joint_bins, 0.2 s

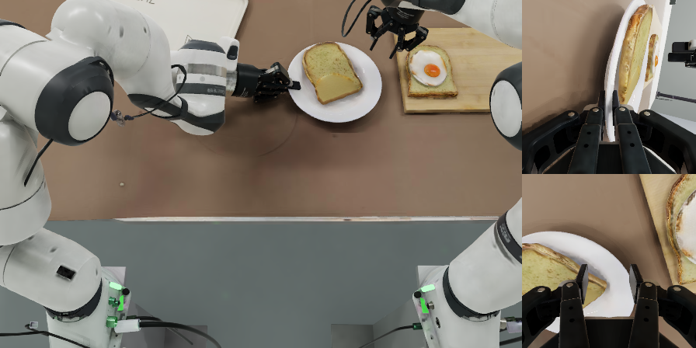R joints 26 8 -16 -121 17 125 24, 530 -261 83, -9 18 -98, -41 -90 -13, 45. L joints -27 21 -13 -126 -115 140 59, 464 -56 28, 16 -88 -45, 8 -44 89, 10. Camera -211 16 1063, 40 1 -92, 0 -100 -1

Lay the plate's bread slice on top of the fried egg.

130 126 130 126 135 130 143 131 128 128 128 128 128 128 128 0
